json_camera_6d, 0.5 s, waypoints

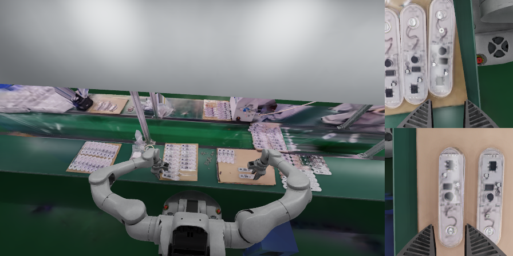R 494 387 1272, 0 66 75, 3 -75 66, 43. L -263 380 1283, -1 65 76, -19 74 -64, 44. Camera 1255, 2 -65 -76
{"right": {"position": [0.494, 0.387, 1.272], "rotation": [-1.000, -0.024, 0.015, 0.028, -0.753, 0.657], "gripper": 0.043}, "left": {"position": [-0.263, 0.380, 1.283], "rotation": [0.981, 0.155, -0.114, -0.192, 0.743, -0.641], "gripper": 0.044}}

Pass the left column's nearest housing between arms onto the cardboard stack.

{"right": {"position": [0.471, 0.367, 1.249], "rotation": [-0.999, -0.044, -0.008, 0.028, -0.750, 0.661], "gripper": 0.056}, "left": {"position": [-0.262, 0.383, 1.288], "rotation": [0.981, 0.154, -0.115, -0.192, 0.745, -0.639], "gripper": 0.045}}
